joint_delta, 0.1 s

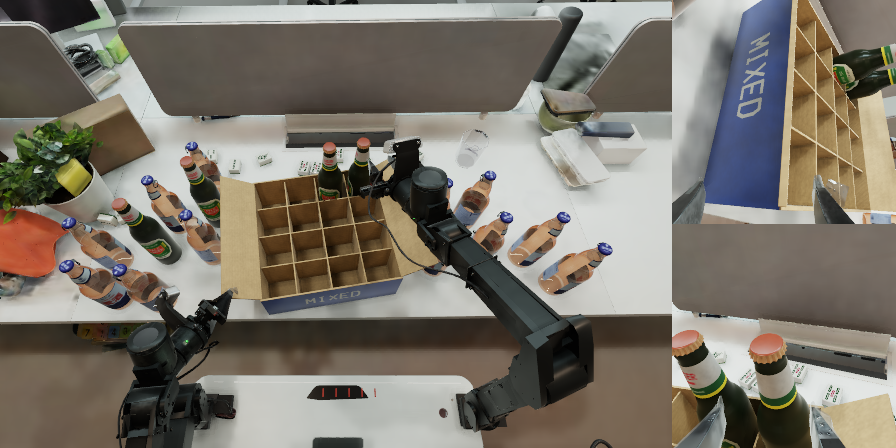R joints 23 95 73 9 -1 6, 489 -97 280, 89 40 -24, 38 -92 -11, 47. L joints 5 13 18 -30 26 -51, 212 246 156, 83 -37 -42, 17 -55 82, 55. Camera -8 2 896, 48 0 -87, 0 -100 0

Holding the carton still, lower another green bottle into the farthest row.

R484424433470470568501 L492585542588443548501
